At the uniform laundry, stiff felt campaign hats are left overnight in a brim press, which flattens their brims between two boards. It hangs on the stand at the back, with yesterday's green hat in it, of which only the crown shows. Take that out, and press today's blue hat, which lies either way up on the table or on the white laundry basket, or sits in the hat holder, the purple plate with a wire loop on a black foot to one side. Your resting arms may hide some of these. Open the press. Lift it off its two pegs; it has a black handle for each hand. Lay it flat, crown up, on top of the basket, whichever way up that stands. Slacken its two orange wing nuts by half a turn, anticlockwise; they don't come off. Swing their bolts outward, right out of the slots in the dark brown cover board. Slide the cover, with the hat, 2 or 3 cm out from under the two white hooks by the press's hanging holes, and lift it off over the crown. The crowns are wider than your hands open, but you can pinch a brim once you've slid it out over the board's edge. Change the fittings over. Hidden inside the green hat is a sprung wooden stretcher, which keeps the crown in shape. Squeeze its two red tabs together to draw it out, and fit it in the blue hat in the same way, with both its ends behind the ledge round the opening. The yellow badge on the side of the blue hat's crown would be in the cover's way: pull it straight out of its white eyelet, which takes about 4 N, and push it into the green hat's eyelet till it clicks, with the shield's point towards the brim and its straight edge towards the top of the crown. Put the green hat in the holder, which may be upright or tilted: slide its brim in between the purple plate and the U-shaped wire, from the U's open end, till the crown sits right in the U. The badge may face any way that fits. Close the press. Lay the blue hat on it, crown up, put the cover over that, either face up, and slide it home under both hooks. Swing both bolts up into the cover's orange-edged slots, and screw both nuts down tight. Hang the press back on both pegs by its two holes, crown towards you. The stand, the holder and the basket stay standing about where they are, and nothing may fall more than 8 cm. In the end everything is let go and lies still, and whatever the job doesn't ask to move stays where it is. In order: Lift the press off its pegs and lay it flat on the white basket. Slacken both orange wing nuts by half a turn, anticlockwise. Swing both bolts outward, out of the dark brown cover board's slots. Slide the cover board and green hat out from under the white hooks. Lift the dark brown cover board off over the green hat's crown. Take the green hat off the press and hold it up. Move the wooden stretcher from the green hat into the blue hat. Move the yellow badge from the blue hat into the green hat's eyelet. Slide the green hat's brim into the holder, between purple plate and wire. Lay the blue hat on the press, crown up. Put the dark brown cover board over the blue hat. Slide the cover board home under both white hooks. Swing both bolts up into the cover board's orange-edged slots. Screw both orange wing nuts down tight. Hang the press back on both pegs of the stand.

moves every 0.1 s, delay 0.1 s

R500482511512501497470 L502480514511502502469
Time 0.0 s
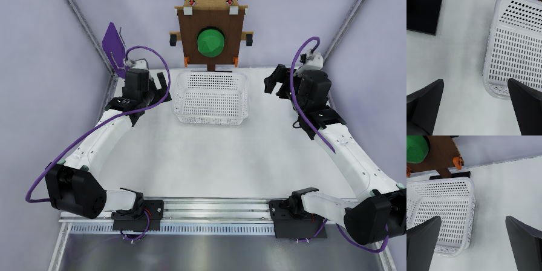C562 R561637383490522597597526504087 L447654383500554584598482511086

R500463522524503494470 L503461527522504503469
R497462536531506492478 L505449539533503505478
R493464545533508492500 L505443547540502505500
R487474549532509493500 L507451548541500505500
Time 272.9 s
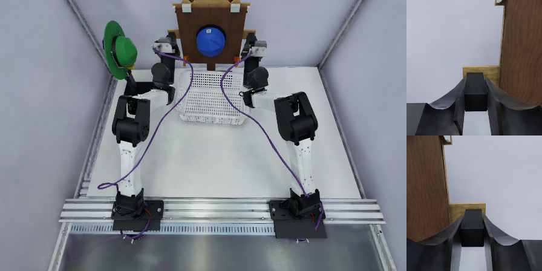C562 R543632438507444583600501493024 L461632443506448585600500492024

R498518518492499500490 L499517516494501501490
R499519519493499500490 L500518517495501501490
R500522521492499500490 L501521519495502500490
R500528520492499500490 L500528519495502500490
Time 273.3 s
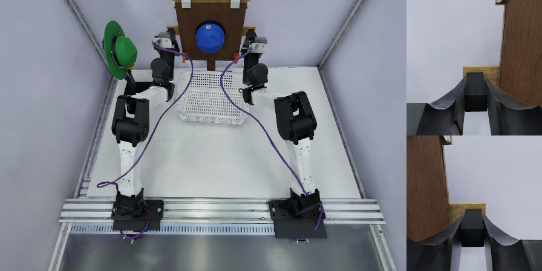C562 R543629440507443582600502493024 L461629445506449586600501493024

R500533520491499499490 L501535519495502500490
R500539518490499499490 L501542517494502499490
R500542516489499499490 L502545515494503499490
R499542514489499499490 L501545513494503499490
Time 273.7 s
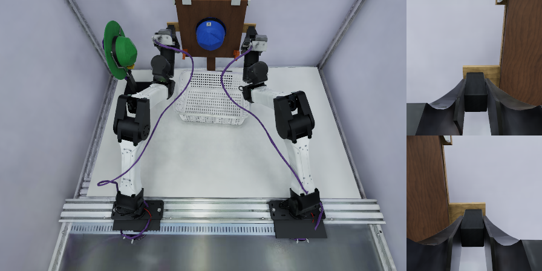C562 R543628442507441581600503493024 L461628447506448585600501494024

R499541513489499499490 L501545512494503499490
R499541513490499498490 L501545512494503499490
R499541512490499498490 L501544512494503499490
R499539512490499498490 L501543511494503499490
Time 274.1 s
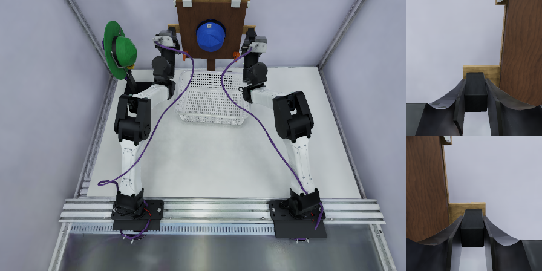C562 R543631443507442581600503494024 L461630448506449586600501494024

R498537511490499498490 L500541511494503499490
R498534511490499498490 L500538510495503499490
R498534511490500498490 L500537510495503499490
R498534511490500498490 L500537510495503499490
R498534511490499498490 L500537510495503499490
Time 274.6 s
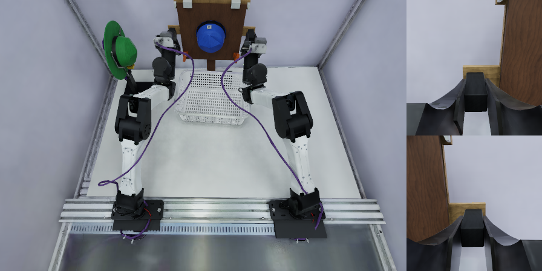C562 R543632443507442581600503494024 L461631448506449586600501494024

R498532510490500498490 L501536509495503499490
R499526508491500499490 L501528507496502499490
R501515505494500500490 L502513503
R500504501 L502502499
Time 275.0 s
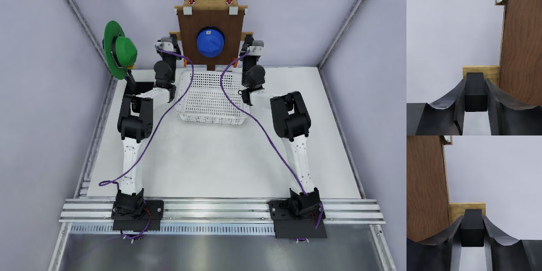C562 R543639445506447585600501494024 L461640451506453588600499493024

R501504501 L502502499
R501504501 L502502499
R500504501497500500533 L502502499499501501532
R501504501497500500533 L502502499499501501532
R501504501497500500530 L502502499499501501530
R502504501497502496500 L499507502497498503500
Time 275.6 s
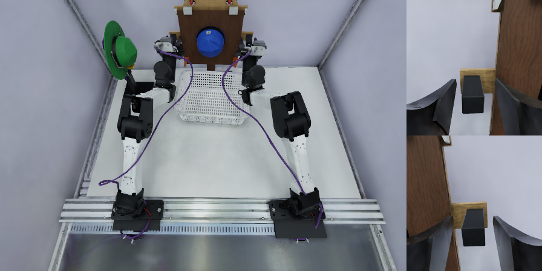C562 R542639445506447585600506496055 L462638450508450586599498489054

R502505501497503494500 L497510503496497503500
R502506501497504494500 L497510503496496503500
R502508502497503495500 L497510503496497503500
R502506501498503496500 L497509503496497503500
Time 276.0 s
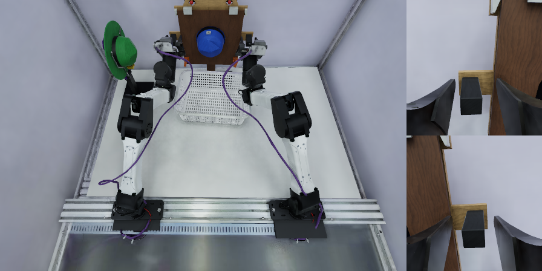C562 R542638445506447585600506497056 L462638450509449586599497488055

R502502500500502498500 L496506502498497502500
R502502488499502499500 L496506489497497501500
R501504477498502500500 L496507477497498500500
R500509460488502501500 L495511459487498501500
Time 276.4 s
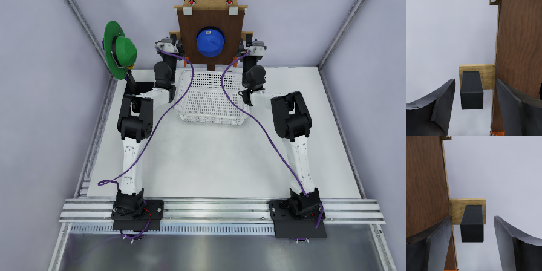C562 R543642444505451587600501494056 L462643450509455589600500490055

R496506448481501502500 L493497446482498501500
R493499442476500503500 L495478439479499500500
R492494444473500504500 L499467439478500500500
R494492458479500505500 L500468453484500499500
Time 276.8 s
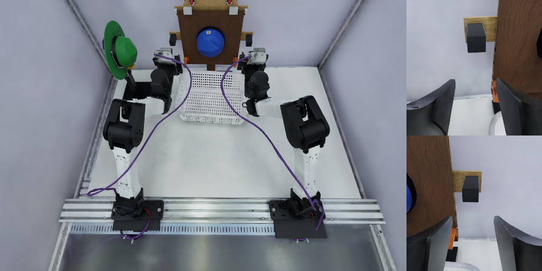C562 R542643428505469595600498494056 L459648434509476597600503492055

R496499471483500504500 L500482466486500498500
R496515488487501503500 L501504484489500498500
R496528498489501501500 L502518494490500498500
R495529503492501501500 L503518498493500498500
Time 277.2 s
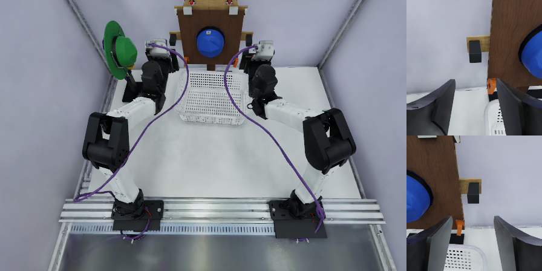C562 R542634417505479598600501495056 L458637424509485598600502491055

R495522503495501501500 L503510498496500497500
R495516503497500502500 L503504498499500497500
R495514503498500502500 L503501498500500497500
R495514503 L503500498
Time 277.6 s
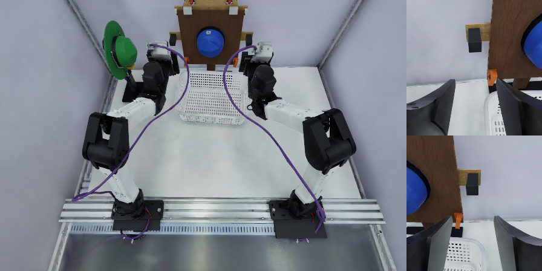C562 R542637417505483598600500495056 L459641423509490599600502491055

R496513503 L502498499
R497512503 L500497500
R499507502 L500496500
L499496500
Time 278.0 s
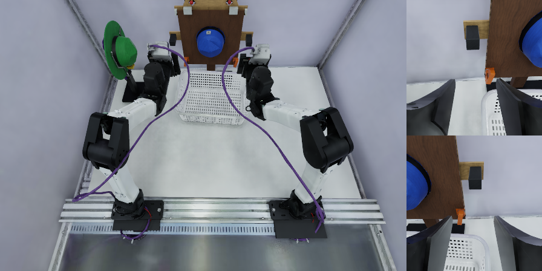C562 R541641418505485599600501495056 L459642423509490599600500491055

R501497500 L499496500
R501496500 L500496500
R501496500 L500497500
R501497500 L500498500
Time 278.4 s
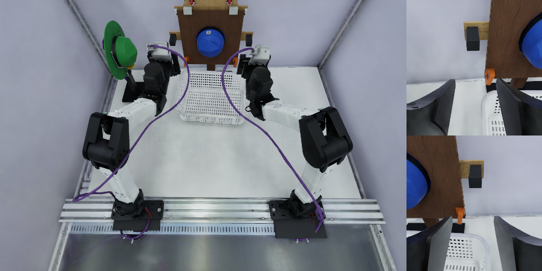C562 R541641418505485599600501495056 L459641423509490599600500491055

R501498500
hold
hold
hold
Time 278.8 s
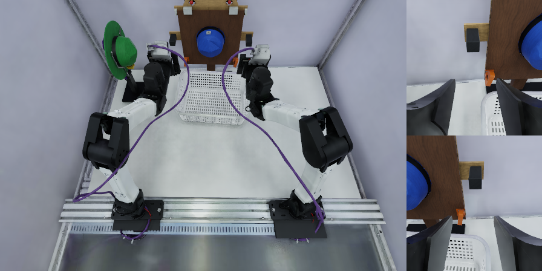C562 R541641418506485599600501495056 L459641423509489599600500491055

hold
hold
hold
hold
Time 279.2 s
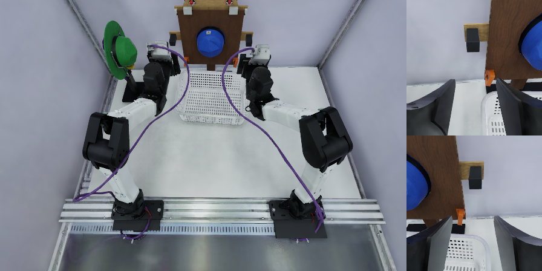C562 R541641418506485599600501495056 L459641423509489599600500491055

hold
hold
hold
hold
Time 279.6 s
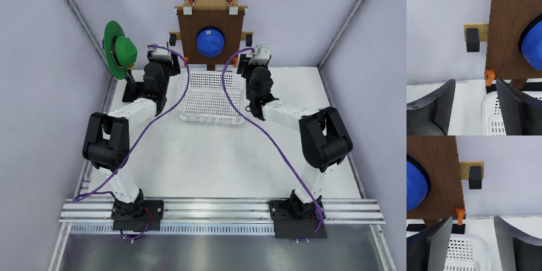C562 R541641418506485599600501495056 L459641423509489599600500491055

hold
hold
hold
hold
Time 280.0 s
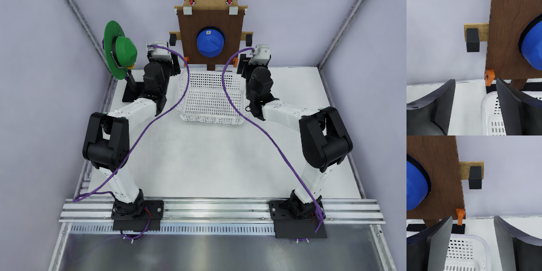C562 R541641418506485599600501495056 L459641423509489599600500491055

done
